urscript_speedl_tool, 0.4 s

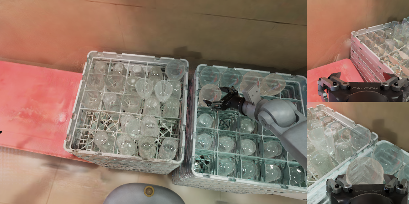R 242 822 357, -44 72 54, 78 0 63, 86. L -560 723 206, 52 59 62, 79 -5 -62, 101. Camera 1667, 0 93 37, 100 0 0

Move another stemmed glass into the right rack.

speedl(in_tool([-0.004, 0.005, 0.012, 0.00, 0.00, 0.00]), a=5) # right
rq_move(69) # right
speedl(in_tool([0.000, 0.000, 0.000, 0.00, 0.00, 0.00]), a=5) # left
rq_move(0) # left
